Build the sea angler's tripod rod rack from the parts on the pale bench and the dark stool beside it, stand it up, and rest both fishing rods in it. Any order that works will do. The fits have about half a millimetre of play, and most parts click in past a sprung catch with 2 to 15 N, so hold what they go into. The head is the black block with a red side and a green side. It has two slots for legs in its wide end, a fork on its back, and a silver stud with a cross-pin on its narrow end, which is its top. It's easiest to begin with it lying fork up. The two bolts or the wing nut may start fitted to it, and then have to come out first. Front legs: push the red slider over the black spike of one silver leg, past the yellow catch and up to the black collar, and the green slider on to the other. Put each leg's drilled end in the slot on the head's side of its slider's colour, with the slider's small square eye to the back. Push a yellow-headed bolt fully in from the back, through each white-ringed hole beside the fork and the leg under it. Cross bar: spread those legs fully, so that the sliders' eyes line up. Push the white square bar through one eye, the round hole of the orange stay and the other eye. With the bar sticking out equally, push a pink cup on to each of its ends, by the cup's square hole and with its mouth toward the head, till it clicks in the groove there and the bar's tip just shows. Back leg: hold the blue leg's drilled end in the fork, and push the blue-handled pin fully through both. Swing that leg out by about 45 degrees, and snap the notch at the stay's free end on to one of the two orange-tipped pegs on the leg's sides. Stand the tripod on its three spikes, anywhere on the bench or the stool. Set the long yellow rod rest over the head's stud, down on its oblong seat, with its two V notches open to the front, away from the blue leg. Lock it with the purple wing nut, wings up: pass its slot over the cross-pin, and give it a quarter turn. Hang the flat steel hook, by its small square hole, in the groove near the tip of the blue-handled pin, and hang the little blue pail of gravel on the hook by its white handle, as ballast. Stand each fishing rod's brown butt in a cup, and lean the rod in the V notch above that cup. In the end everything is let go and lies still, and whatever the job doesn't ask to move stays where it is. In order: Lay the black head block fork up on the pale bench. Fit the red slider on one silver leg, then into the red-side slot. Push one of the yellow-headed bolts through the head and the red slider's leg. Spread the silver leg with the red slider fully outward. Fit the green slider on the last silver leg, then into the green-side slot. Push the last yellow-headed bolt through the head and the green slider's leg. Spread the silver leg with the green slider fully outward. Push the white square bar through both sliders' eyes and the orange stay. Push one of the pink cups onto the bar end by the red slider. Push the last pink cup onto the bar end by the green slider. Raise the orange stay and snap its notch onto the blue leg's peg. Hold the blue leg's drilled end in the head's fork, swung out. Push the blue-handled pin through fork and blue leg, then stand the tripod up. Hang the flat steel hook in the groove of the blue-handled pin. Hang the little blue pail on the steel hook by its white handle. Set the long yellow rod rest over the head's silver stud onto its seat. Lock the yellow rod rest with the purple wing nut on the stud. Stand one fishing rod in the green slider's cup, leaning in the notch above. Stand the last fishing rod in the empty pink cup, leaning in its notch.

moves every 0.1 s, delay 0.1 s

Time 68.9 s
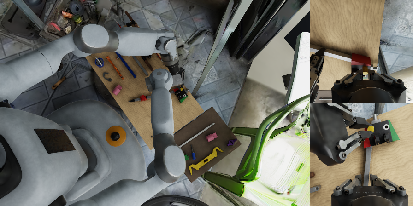C578 R510814330501600508530508405019e510706240 L538809333533582452583500556012e443695344

R495504498 L499503503
R495504498 L499503503
R495503498 L499503503
R495503498 L499503503
R495503498 L499503503
R495503498 L499503503
R495503498 L499503503
R495503498 L499503503
R496503498 L499503503
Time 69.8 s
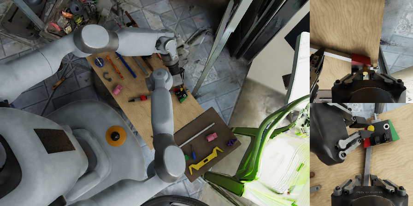C578 R510814330501600508529508405019e510706240 L538809333532582452583500556012e444695344

R497502498 L499503503
R499501498 L499503503
L499503503
L499503503
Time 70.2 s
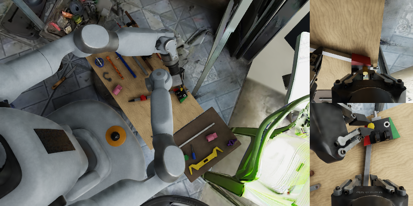C578 R509815329500600508530508405019e510706240 L538809333532582452583500556012e444695344

R500500499500500500508 L499502502500500500514
R500500499500500500508 L499502502500500500509
R500500499500500499506 L500501502500499500506
L502497502
R501489497 L497488509500498500519
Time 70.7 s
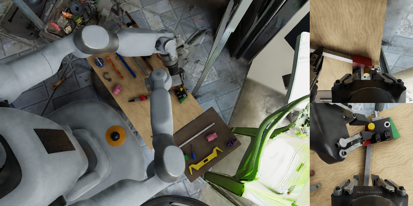C578 R509814330501600508530508405026e511706238 L537810332532581452583501556020e442694346

R502478494 L492479516500496501519
R507477485501499496515 L492483518500491503514
R511481475503499493515 L494491511499489504500
R509488471502499493511 L495496503498490503500
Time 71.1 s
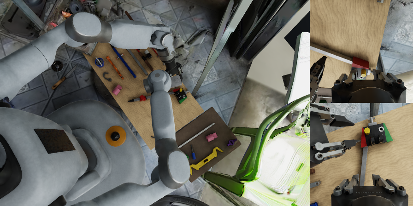C578 R511807323506599509530507405038e515704232 L532805337533583455576506565039e437690353

R508490470502498493500 L495497507498489503500
R507490469502498492500 L494497509498488504500
R509492466502499492500 L494497509498489504500
R508494466502499492500 L495497509498489504500
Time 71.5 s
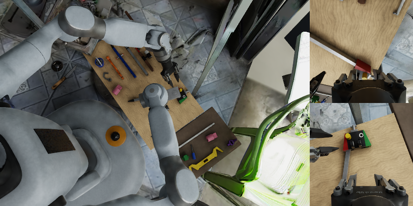C578 R516803311518598513532506405041e521702218 L529805339534583457564513576039e431689357

R508496464501498492500 L495497510499488504500
R507496464501498493500 L494498509499488503500
R508497464502499492500 L493498508498488503500
R509498464502499492500 L493499508497488504500
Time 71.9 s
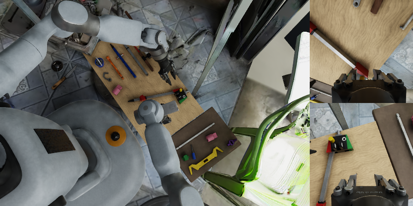C578 R521801298530594516534505406041e524700205 L526805343536585461549518585039e426688360

R506500464501499493500 L493500508497488504500
R508500464502499492500 L493499509498488504500
R508501463502499492500 L492499509498488504500
R507502462501499493500 L493499508498488503500e484504505
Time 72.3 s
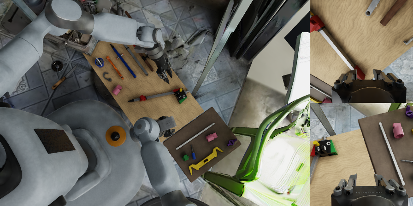C578 R526800284541589519535504407041e524698193 L522805345537585464532525591039e420689363

R507502464501499493500 L492500509497488503500
R508503464502499492500e492499467 L492500508497487504500
R507505463502499492500e491500467 L493500510497488504500
R506508461501500493500 L493499507497489504500
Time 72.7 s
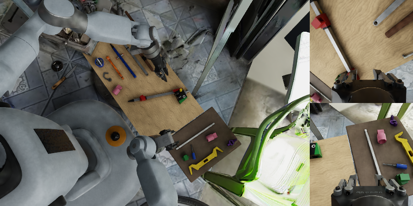C578 R531801270552582523537502407041e522696181 L519806347538586466514531594039e415690364

R507508463501499493500 L492500510497488505500
R508508464501499493500 L493499509497488504500e495494504
R508509462501500493500 L493500510497488504500e496492505
R508510462501500492500e487501474 L491501511498489505500
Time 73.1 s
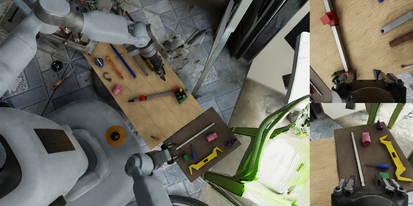C578 R535803257560575526539501408041e519695171 L515806349538587468496537593039e412690365

R509512462501500492500e485502475 L492500511498489505500
R505510475500500497500 L491499511496486505500
R502505489 L489500512495483506500e493494505
R501499499 L487501513496483507500e494491505
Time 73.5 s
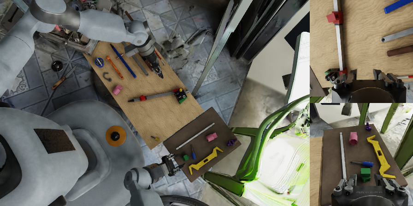C578 R537806248565571527539499408041e516695165 L511806352537587469473542587039e408689366

R502499499 L487501514497484507500
R502499499 L488499513496483506500
L488500513495483506500
Re495504495 L487501512495483506500e494492504
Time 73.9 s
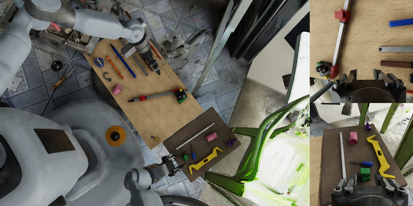C578 R537806248565571527539499408041e516695164 L506807357536589472449544574039e405688368

Re495504495 L488501513496482506500e496490505
L486501515497483507500
L487500513496483506500
L488499513496483506500
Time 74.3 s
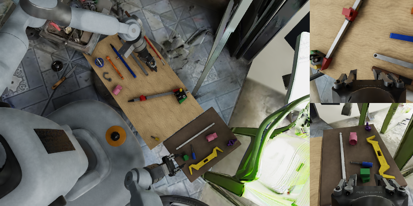C578 R537806248565571527539499408041e515696163 L501807360535590475428543555039e402686369

L486501512496483506500
L488500512496482506500
L487501512496482506500
L488500512496483506500
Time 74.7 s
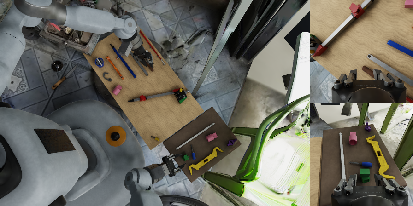C578 R537806248565571527539499408041e515696163 L496807364533592477413539531039e398686370

L487501511495483507500
Re496504497 L487500512495483507500
Re496504497 L487500513496483507500
L487501514496482507500
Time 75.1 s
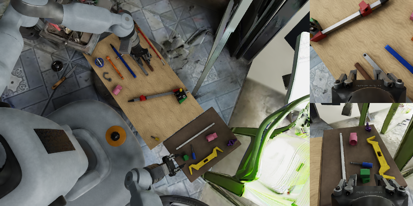C578 R537806248565571527539499408041e514696163 L491808367529593478405531506039e395687370

L488501512495483507500
L487501512495483508500
L487500514496482508500
L487500513496483508500
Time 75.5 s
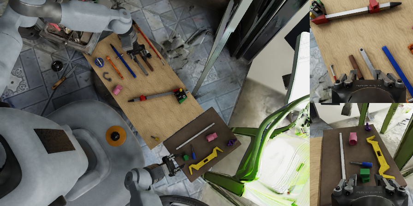C578 R537806248565571527539499408041e514696162 L486808371525594477404520479039e394687370

L486501512496483508500
L488501512497484507500
L490500510498487506500
L492500509498489505500
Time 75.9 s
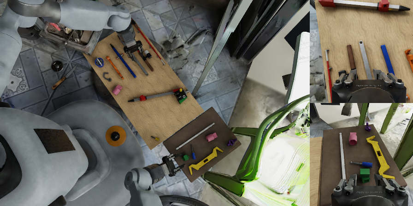C578 R537806248565571527539499408041e514696162 L482809374520595478410509458039e393687370

L495499506499494503500
L494500506499494503500
L494500506498492504500
Re496503498 L493500508498491504500
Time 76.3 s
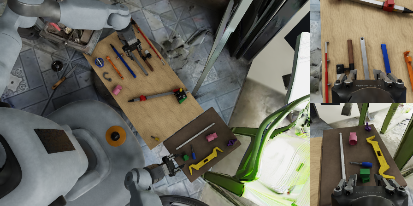C578 R537806248565571527539499408041e513696162 L479809375518596477415503448039e393688369

Re496504497 L494500507498491504500
L496499504499495502500
L498499503
L499499502
